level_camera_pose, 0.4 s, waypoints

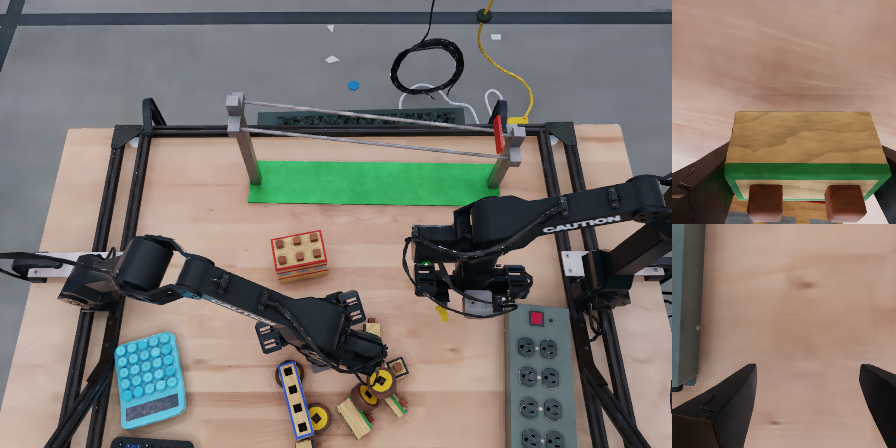R 206 933 266, 0 97 -25, -100 0 3, 56. L -62 980 262, -8 90 43, -95 6 -30, 63. Camera 1023, -1 91 41, 100 1 0
R551733316500597475400500503056 L484745316492590543405506470063

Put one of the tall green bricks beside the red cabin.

L481752321488586549403500475023
